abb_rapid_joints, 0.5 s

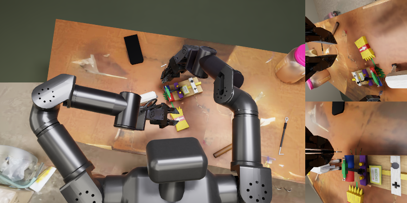R joints -95 -7 142 -44 109 12 -56, 547 -18 121, -16 47 -87, -95 -31 1, 8. L joints -110 36 -115 -135 -100 -37 -9, 312 -59 222, 15 -59 -79, 97 -8 25, 28. Camera 13 58 1315, 32 -1 -95, -1 -100 1
T_ROB_R: MoveAbsJ [-95.4,-6.9,142.4,-44.5,109.4,11.6,-56.4], vmax, fine, tool0;
T_ROB_R: g_MoveTo 8.0;
T_ROB_L: MoveAbsJ [-110.3,36.0,-114.8,-135.1,-100.1,-37.3,-8.5], vmax, fine, tool0;
T_ROB_L: g_MoveTo 28.5;

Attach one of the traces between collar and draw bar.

T_ROB_R: MoveAbsJ [-93.8,-8.1,136.8,-44.4,114.9,9.3,-57.1], vmax, fine, tool0;
T_ROB_R: g_MoveTo 0.0;
T_ROB_L: g_MoveTo 29.6;
